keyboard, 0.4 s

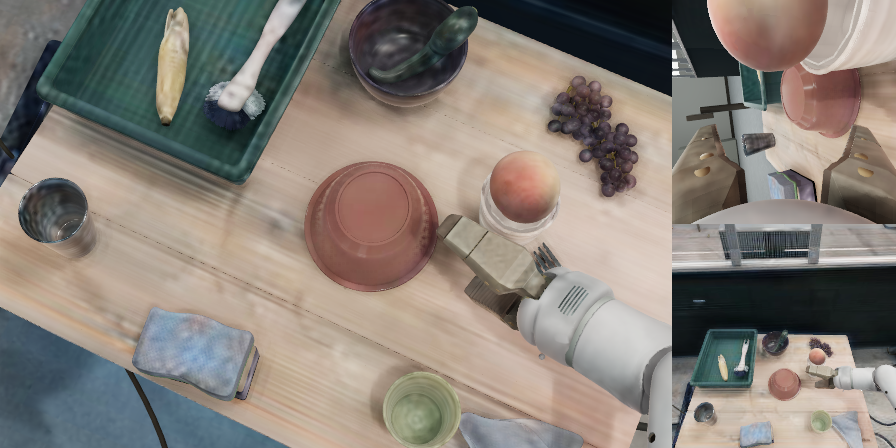R 131 968 287, -70 41 58, 33 91 -24, 115. Camera 1101, 0 95 32, 100 0 0

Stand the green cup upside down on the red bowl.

> d4 f7 s30 i9 q2 l5 z2
